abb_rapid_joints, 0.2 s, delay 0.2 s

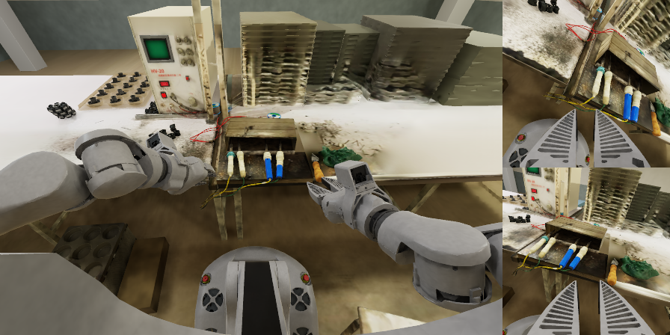R joints -126 -66 4 -161 64 -33 -53, 165 -165 131, 85 14 -50, 25 -95 17, 35. L joints 93 71 11 -148 -125 1 63, 218 153 109, 65 -22 -73, 26 -84 48, 30. Camera -225 23 544, 75 0 -67, -1 -100 0
T_ROB_R: MoveAbsJ [-126.3,-66.0,3.7,-161.4,63.8,-32.8,-53.0], vmax, fine, tool0;
T_ROB_R: g_MoveTo 35.0;
T_ROB_L: MoveAbsJ [92.7,70.7,10.6,-148.2,-124.6,1.4,63.3], vmax, fine, tool0;
T_ROB_L: g_MoveTo 29.9;

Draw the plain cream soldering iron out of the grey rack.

T_ROB_R: MoveAbsJ [-119.4,-59.4,-6.4,-159.9,57.6,-35.2,-53.2], vmax, fine, tool0;
T_ROB_L: MoveAbsJ [50.9,78.3,51.9,-147.1,-128.7,-3.5,63.4], vmax, fine, tool0;
T_ROB_L: g_MoveTo 31.1;
